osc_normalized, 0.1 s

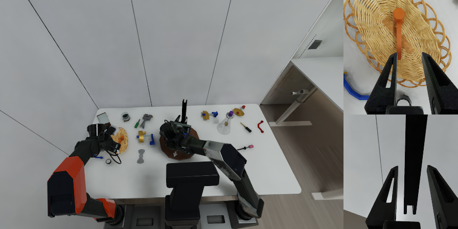R 406 -39 184, 93 -31 -18, 31 95 -1, 32. L 316 338 91, 51 -10 -85, -39 -91 -14, 27. Camera -75 21 831, 62 0 -79, -3 -100 -2

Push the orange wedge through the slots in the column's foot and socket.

[0.000, 0.000, 0.000, 0.000, 0.000, 0.000, 0.28, 0.006, 0.010, -0.014, 0.008, 0.018, 0.001, 0.43]
